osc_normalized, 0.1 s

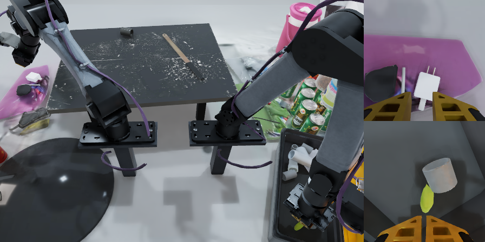R -212 -336 114, -5 -15 -99, -79 -60 13, 0. L 417 594 156, 15 60 -78, 99 -10 12, 15. Camera -417 1 770, 64 -4 -77, -4 -100 2

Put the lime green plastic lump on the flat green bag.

[0.002, 0.000, -0.001, 0.000, 0.000, 0.000, 0.99, 0.000, 0.000, 0.000, 0.000, 0.000, 0.000, 0.69]
